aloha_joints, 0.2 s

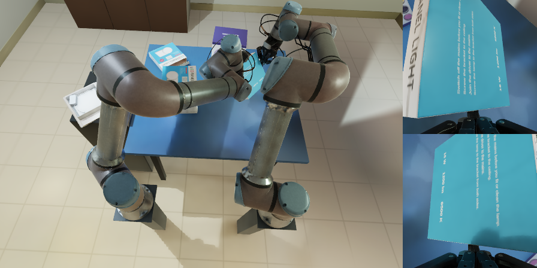R joints 78 -51 63 -93 -79 28, 731 -273 158, -10 20 -97, 65 76 9, 0. L joints 43 -63 91 -136 -93 -187, 577 -141 155, 18 -25 -95, -65 -76 8, 0. Camera -189 28 986, 49 1 -87, 5 -100 2
[0.747, -1.100, 1.583, -2.377, -1.615, -3.266, 0.01, 1.362, -0.898, 1.108, -1.631, -1.386, 0.489, 0.00]

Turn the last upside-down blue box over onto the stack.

[0.742, -1.139, 1.607, -2.359, -1.541, -3.150, 0.00, 1.334, -0.982, 1.245, -1.740, -1.282, 0.542, 0.00]
